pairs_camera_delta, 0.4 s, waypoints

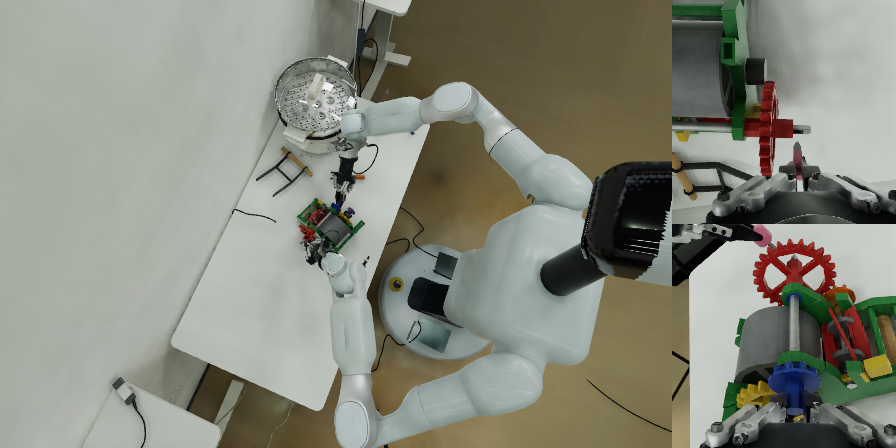R 12 -69 1300, -18 90 40, -61 -42 67, 16. L -105 60 1204, -47 -28 84, -68 72 -14, 7. Camera 1336, 0 -23 -97

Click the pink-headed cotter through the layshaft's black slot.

R: position x=+0 y=+0 z=+0 rotation rx=-0.1 ry=-0.1 rz=-0.1 grip=-16 | L: position x=-2 y=+1 z=+12 rotation rx=+0.1 ry=-0.4 rz=+0.2 grip=-7
